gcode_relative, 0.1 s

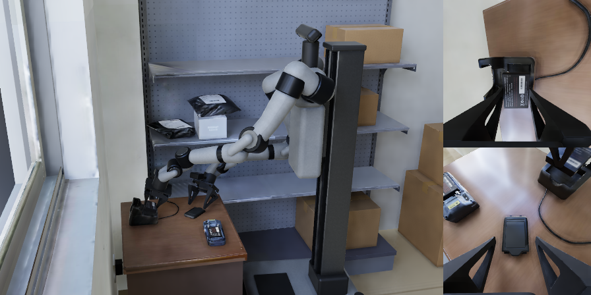R 398 -64 33, 45 54 -71, 77 -64 -1, 73. L 580 -3 75, 36 -20 -91, -93 -4 -36, 45. Camera 494 1736 935, -10 -93 -34, -99 11 0

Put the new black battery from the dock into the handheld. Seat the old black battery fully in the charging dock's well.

T1 G91 G1 X0.0 Y0.0 Z0.0 A0.0 B0.0 C0.0 S74.1
T2 G91 G1 X0.2 Y-1.3 Z0.4 A0.0 B0.0 C0.0 S34.1
